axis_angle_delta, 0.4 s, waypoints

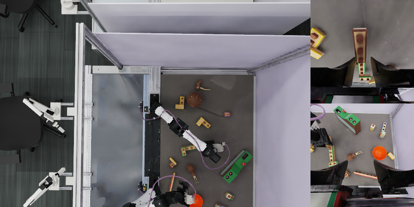R 239 -253 256, 85 1 -53, 2 -100 0, 89. L 377 12 62, 27 3 -96, 20 -98 2, 49. Camera 56 289 2009, -3 2 -100, 100 1 -3

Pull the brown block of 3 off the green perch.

right position: 0.0 0.0 -0.1; rotation: 0.72 0.12 -0.69 0.7
left position: 0.0 0.6 -1.1; rotation: 0.84 0.41 -0.35 1.5; gripper: 4.9
